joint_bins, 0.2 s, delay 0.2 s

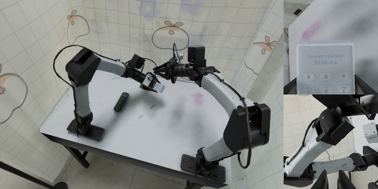R joints 31 81 70 -17 -55 73, 257 6 318, 1 96 -27, -12 -27 -95, 13. L joints -27 103 60 -3 47 76, 329 4 129, 10 -87 -49, -80 22 -55, 51. Camera -295 -103 812, 61 20 -77, 31 -95 1

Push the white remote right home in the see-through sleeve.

126 126 128 125 127 127 31 122 137 140 94 119 133 26
